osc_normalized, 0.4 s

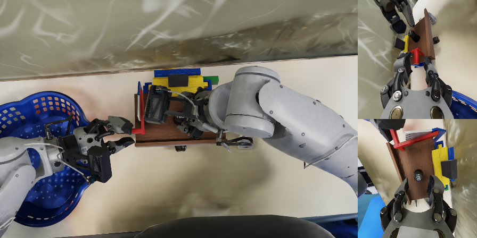R 415 17 157, 18 44 -88, 98 -18 10, 50. L 380 140 133, 35 -89 -29, -69 -3 -72, 30. Camera 189 27 908, 28 0 -96, 0 -100 0

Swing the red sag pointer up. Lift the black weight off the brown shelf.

[0.021, 0.045, -0.113, -0.013, -0.009, -0.012, 0.86, 0.007, -0.008, 0.149, -0.007, 0.120, -0.009, 0.78]
